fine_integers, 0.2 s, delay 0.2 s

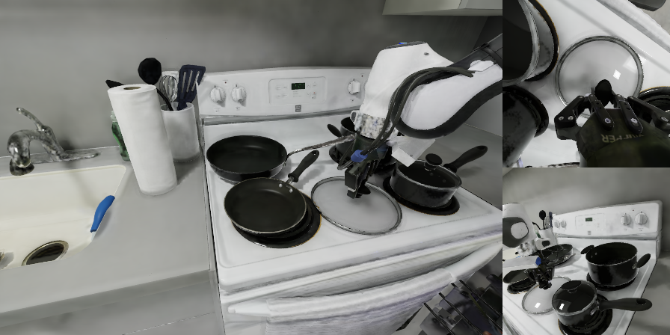R 475 114 32, 0 -1 -100, -20 98 -1, 36. Camera 200 584 400, 74 -40 -53, -48 -88 0
47516,11382,3236,-3118,31224,-109,3551

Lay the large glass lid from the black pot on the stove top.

47114,11239,3235,-3177,31219,-87,0
